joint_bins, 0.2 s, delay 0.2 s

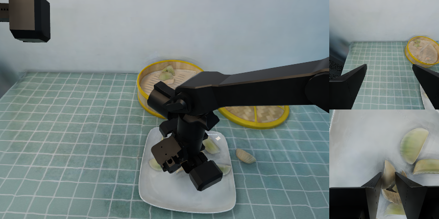R joints 45 121 85 -55 0 -71, 271 -25 31, 0 -1 -100, 89 45 -1, 21. L joints -1 73 84 -52 0 0, 353 295 336, 75 0 -66, -1 -100 -1, 86. Camera 8 39 495, 71 -2 -71, -1 -100 2

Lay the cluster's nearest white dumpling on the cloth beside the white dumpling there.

125 120 135 112 128 125 48 128 128 128 128 128 128 254
